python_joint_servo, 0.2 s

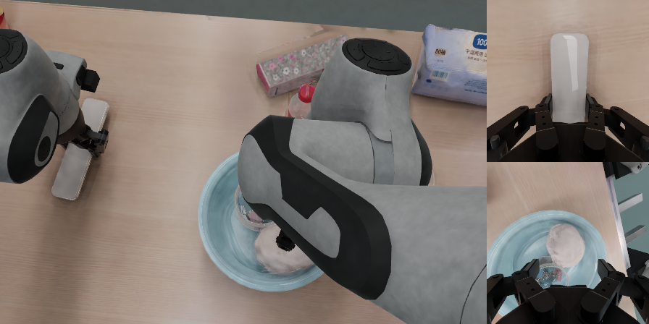R joints 8 -9 14 -154 21 129 75, 303 -86 128, -32 14 -94, -85 39 34, 85. L joints 23 15 -16 -148 14 163 -40, 436 286 26, 0 0 -100, -18 -98 0, 43. Camera 142 -16 883, 31 2 -95, 6 -100 0
right.servo_j([0.135, -0.148, 0.240, -2.681, 0.361, 2.248, 1.311])
right.gripper.move(0.085)
left.servo_j([0.402, 0.269, -0.271, -2.591, 0.238, 2.845, -0.693])
left.gripper.move(0.043)

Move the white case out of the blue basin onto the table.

right.servo_j([0.137, -0.147, 0.242, -2.688, 0.360, 2.261, 1.309])
left.servo_j([0.402, 0.266, -0.270, -2.590, 0.239, 2.839, -0.693])
left.gripper.move(0.003)
